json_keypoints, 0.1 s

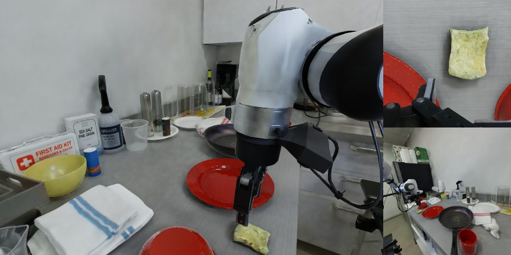R 490 258 83, 2 1 -100, 2 100 1, 84. Camera 432 584 363, 47 -82 -32, -87 -49 -1
{"arm": {"points": [488.1, 256.5, 203.2, 489.6, 205.7, 82.7, 491.2, 310.1, 83.9]}}

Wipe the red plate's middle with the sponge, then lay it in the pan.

{"arm": {"points": [479.6, 252.7, 201.4, 478.4, 200.0, 81.6, 480.2, 304.9, 81.3]}}
